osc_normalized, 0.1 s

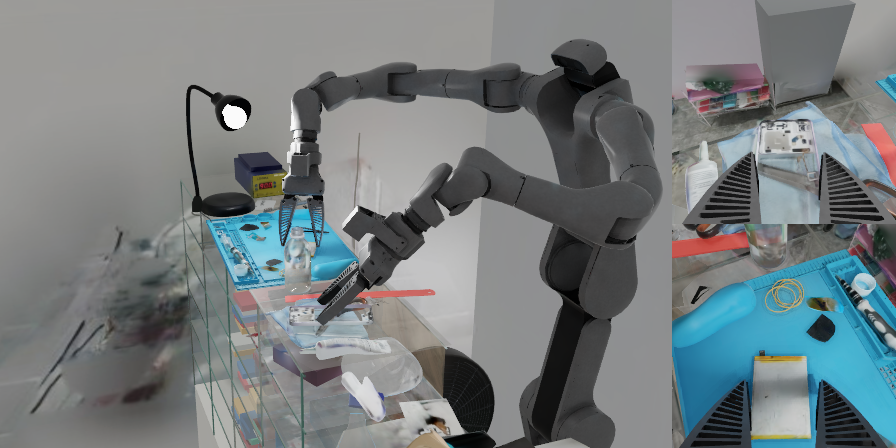R 587 -218 24, 19 38 -91, 89 -45 0, 75. L 676 184 45, 63 -25 -73, -37 -93 1, 71. Camera 1191 1560 768, -34 -87 -35, -93 36 0

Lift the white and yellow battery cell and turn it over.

[0.004, -0.001, -0.001, 0.000, 0.000, 0.000, -0.26, 0.000, 0.000, 0.000, 0.000, 0.000, 0.000, 0.00]
